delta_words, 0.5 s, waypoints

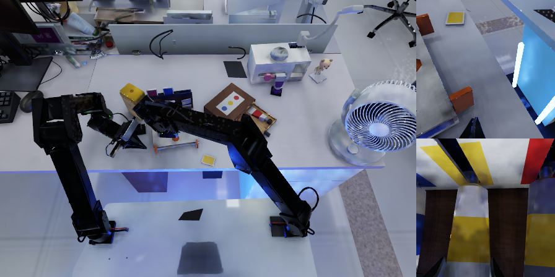R -134 733 540, 3 60 80, -100 1 3, 34. L -225 783 391, 83 46 -31, -35 0 -94, 0. Camera 832, 1 88 48, 100 -1 0

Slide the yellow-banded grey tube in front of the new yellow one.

R right 1 up 2 away 1 tipaway 0 open 15 L right 0 tipaway 0 open 50
